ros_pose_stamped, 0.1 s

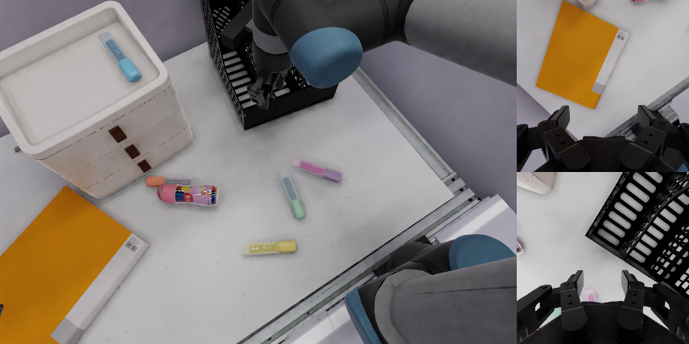R 471 -229 170, 0 1 -100, 41 -91 -1, 48. L 330 307 324, -2 1 -100, -65 -76 0, 85. Camera 152 7 744, 30 -20 -93, -53 -85 1
right_pose: {position: {x: 0.4710, y: -0.2292, z: 0.1704}, orientation: {x: -0.977, y: -0.211, z: -0.001, w: 0.003}}
right_gripper: {position: 0.0482}
left_pose: {position: {x: 0.3299, y: 0.3074, z: 0.3243}, orientation: {x: -0.939, y: 0.345, z: 0.011, w: 0.002}}
left_gripper: {position: 0.0849}

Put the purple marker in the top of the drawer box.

right_pose: {position: {x: 0.3953, y: -0.2623, z: 0.1123}, orientation: {x: -0.964, y: -0.267, z: -0.001, w: 0.003}}
right_gripper: {position: 0.0481}
